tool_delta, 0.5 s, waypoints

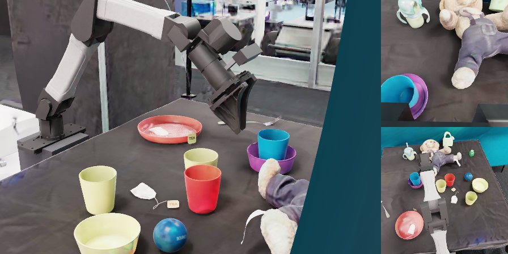R 107 435 1104, 62 71 -35, -46 -3 -88, 28. Camera 568, 0 37 93, 100 0 0

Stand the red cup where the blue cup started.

R455679482486497540499
